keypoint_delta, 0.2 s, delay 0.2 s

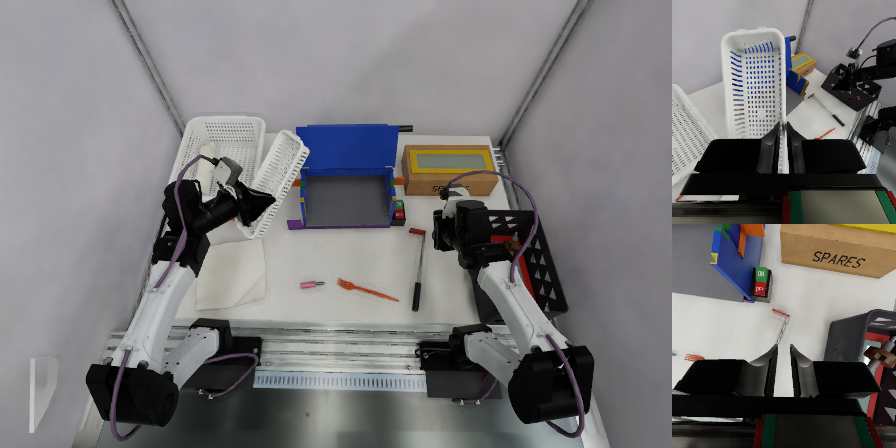R 271 821 455, -12 65 75, 99 0 16, 18. L -159 665 465, 75 13 65, 66 -18 -73, 7. Camera 960, 0 86 51, 100 0 0

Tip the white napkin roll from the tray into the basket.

R500500500504500501496500499 L524530469515506475528501469
